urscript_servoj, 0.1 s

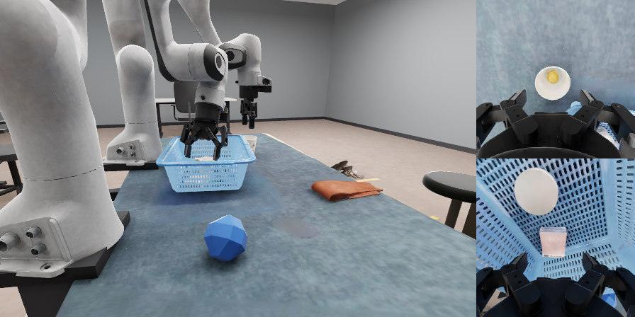R joints 17 11 37 -143 -13 126 -45, 217 32 83, -18 -38 -91, 91 -42 0, 85. L joints 18 -5 -12 -155 -2 149 -45, 404 296 132, -1 0 -100, 14 -99 0, 85. Camera 240 -663 294, 12 95 -30, 99 -13 0
servoj([0.2964, 0.1861, 0.6449, -2.5017, -0.2350, 2.2065, -0.7850]) # right
rq_move(1) # right
servoj([0.3134, -0.0837, -0.2071, -2.6968, -0.0335, 2.6061, -0.7940]) # left
rq_move(1) # left

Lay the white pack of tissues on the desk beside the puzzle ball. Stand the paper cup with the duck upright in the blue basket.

servoj([0.2965, 0.1880, 0.6462, -2.4996, -0.2347, 2.2052, -0.7827]) # right
rq_move(0) # right
servoj([0.3134, -0.0837, -0.2071, -2.6968, -0.0335, 2.6079, -0.7940]) # left
